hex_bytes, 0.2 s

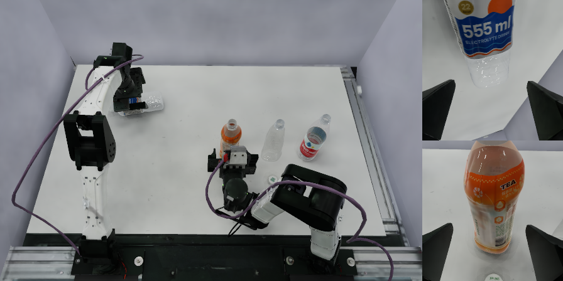R 59 847 467, -2 -1 100, 100 2 2, 91. L -246 859 705, -3 94 33, -14 -33 93, 91. Camera 958, 0 86 51, 100 0 0

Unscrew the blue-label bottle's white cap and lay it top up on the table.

7FF8087FC8008008000068047F87FF7F780280701F
